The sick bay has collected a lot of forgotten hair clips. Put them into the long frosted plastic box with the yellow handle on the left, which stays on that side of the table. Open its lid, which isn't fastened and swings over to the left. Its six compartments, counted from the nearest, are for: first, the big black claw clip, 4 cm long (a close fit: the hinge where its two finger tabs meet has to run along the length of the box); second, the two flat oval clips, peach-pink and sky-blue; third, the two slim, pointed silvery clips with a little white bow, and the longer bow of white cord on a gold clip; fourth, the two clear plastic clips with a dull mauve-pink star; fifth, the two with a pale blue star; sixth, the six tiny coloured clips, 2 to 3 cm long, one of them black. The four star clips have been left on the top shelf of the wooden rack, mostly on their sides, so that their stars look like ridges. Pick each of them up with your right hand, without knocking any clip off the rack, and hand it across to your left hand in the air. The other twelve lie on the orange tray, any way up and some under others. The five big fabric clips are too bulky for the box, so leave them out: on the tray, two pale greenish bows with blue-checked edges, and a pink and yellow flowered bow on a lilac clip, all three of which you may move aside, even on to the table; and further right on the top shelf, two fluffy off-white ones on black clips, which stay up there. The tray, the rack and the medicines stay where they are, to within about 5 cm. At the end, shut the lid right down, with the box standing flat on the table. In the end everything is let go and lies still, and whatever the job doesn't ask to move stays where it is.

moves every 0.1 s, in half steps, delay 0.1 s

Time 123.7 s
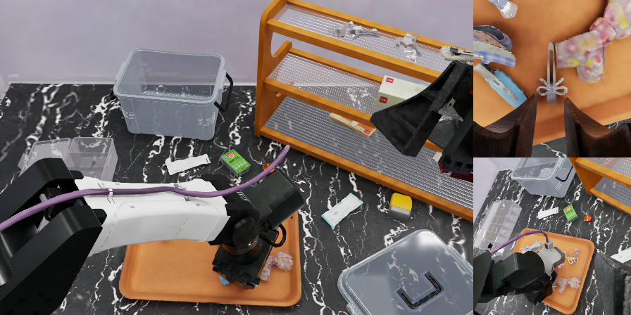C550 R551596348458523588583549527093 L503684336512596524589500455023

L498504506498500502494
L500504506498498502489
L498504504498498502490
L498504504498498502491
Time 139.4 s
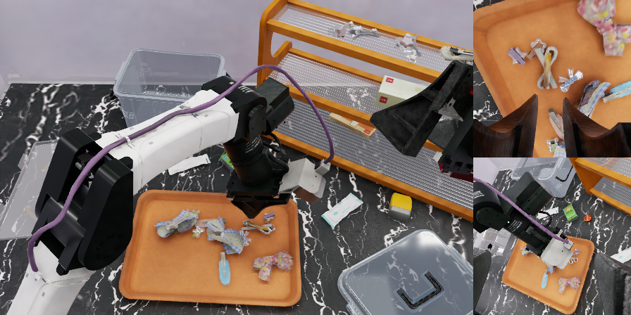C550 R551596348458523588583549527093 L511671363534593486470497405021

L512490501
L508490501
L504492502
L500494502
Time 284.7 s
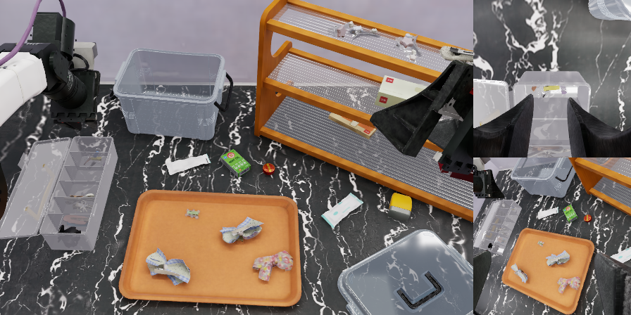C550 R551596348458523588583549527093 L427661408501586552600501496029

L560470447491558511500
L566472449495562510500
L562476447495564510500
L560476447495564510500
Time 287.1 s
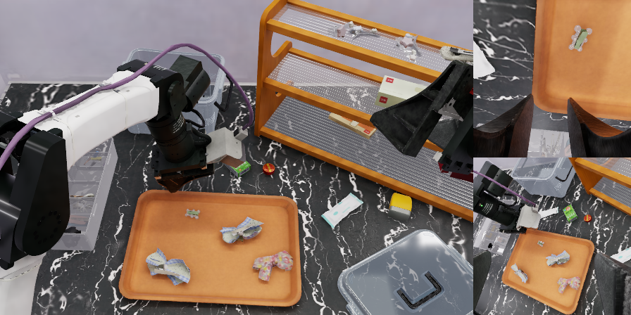C550 R551596348458523588583549527093 L474669377518598506502506400029

L526498470490530501500
L522494472490526501500
L520496474490524501500
L522498474488524501500
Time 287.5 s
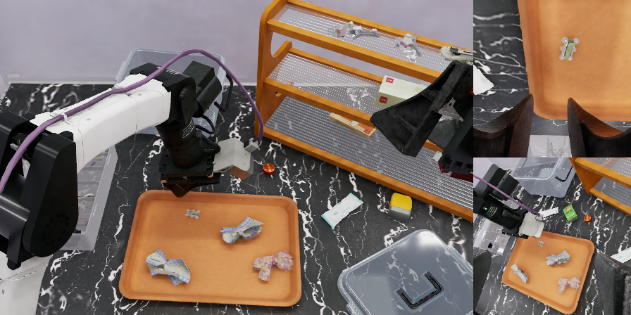C550 R551596348458523588583549527093 L477670376517598503493505400029

L520496472488524501500
L520496474490524501500
L516494475490522501500
L512490477490516499500
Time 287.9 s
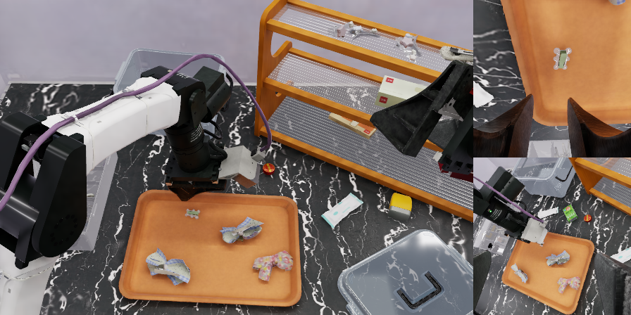C550 R551596348458523588583549527093 L480672374515599500484503401029

L509490481492512499500
L505490484492510499500
L505488484492508499500
L505488484492508499500
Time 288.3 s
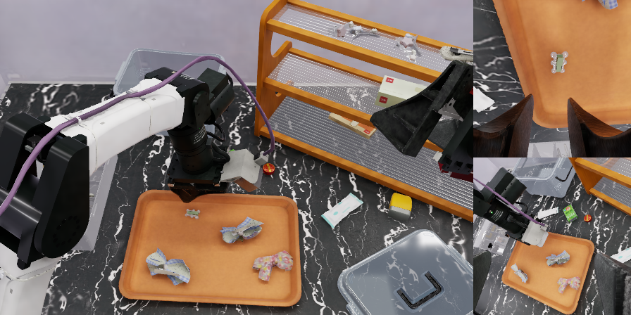C550 R551596348458523588583549527093 L480671373515599499482502402029

L505490486492508499500
L505496488494506496500
L501500490496504498500
L500502494
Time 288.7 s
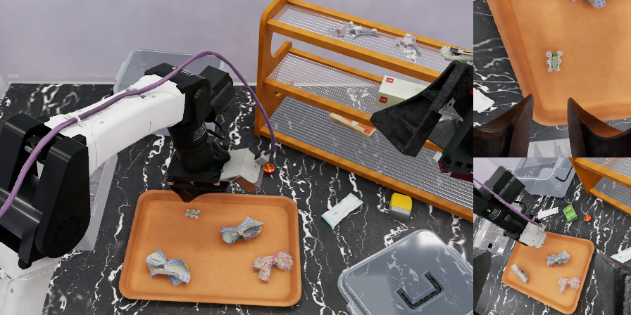C550 R551596348458523588583549527093 L481670372516599496478500402029

L500502496
hold
hold
hold
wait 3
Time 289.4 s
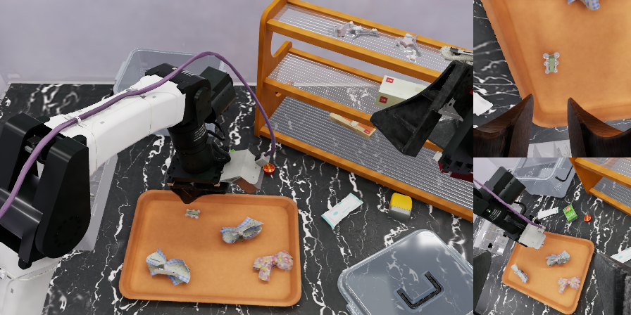C550 R551596348458523588583549527093 L481670371516599495478499403029

hold
hold
L500498504
L500496504
L500520502500496500500
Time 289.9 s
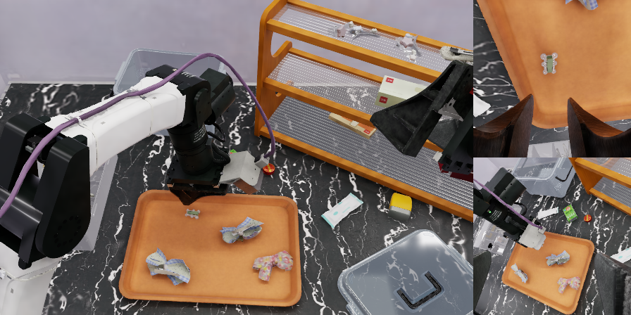C550 R551596348458523588583549527093 L481671371516599495478499403029

L500540502500494500500
L500542500500494500500
L500544504502494500500
L503540508502494498500
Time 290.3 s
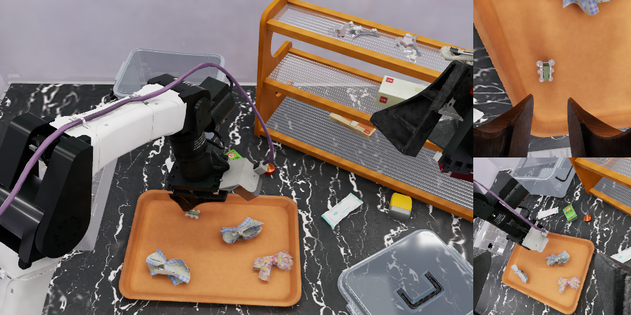C550 R551596348458523588583549527093 L480675370515599494479498402029

L503534508502494498500
L503532508
L502532506
L500532504
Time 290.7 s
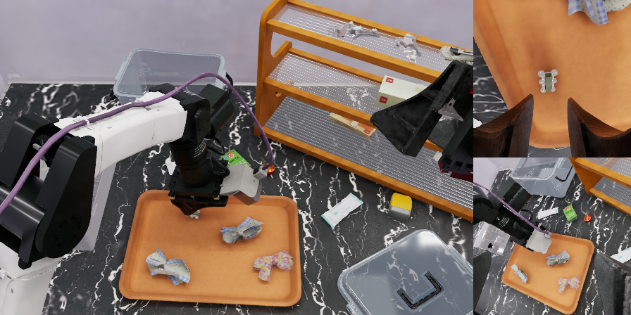C550 R551596348458523588583549527093 L481679371517599496480500402029

L500532502
L500524502
L500520502
L498520500
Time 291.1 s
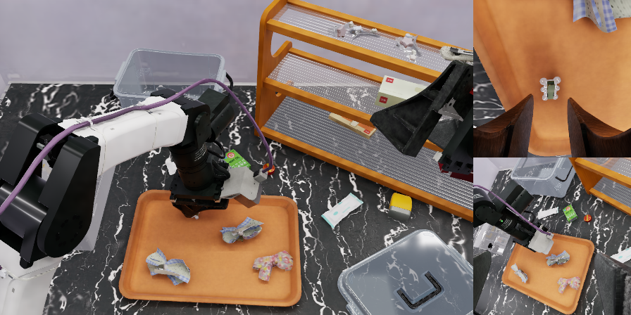C550 R551596348458523588583549527093 L481681371517599497480500402029

L498524498
L498530498
L498530498
L498526500
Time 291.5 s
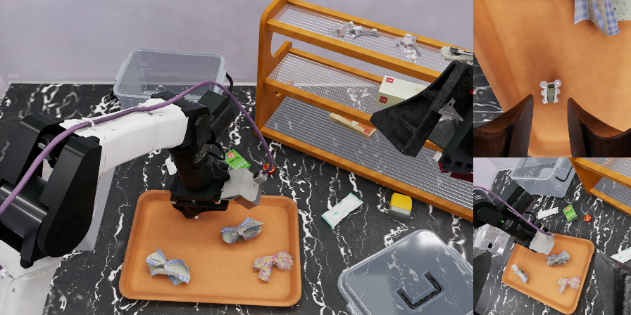C550 R551596348458523588583549527093 L481682371517599497480500402029

L498522498
L498516500498498502494
L498516498498498502494
L498514498496498502489
